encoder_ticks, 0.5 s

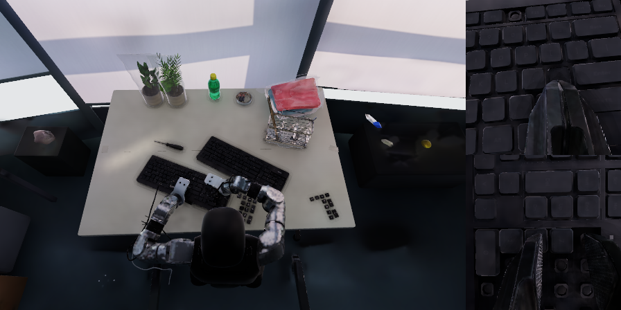R joints -68 -23 61 8 61 62 6, 290 50 26, 19 49 -85, 92 -38 -1, 30. L joints -9 53 -11 -18 -46 48 -6, 305 169 23, 68 -34 -66, -47 -88 -3, 0. Camera -108 -10 1129, 46 -2 -89, -2 -100 1
1277,1787,2742,2143,2746,2750,2114,30,1943,2646,1918,1841,1529,2595,1985,0

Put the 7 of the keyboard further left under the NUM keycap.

1270,1785,2739,2141,2750,2754,2118,0,1961,2648,1901,1850,1521,2625,1991,0
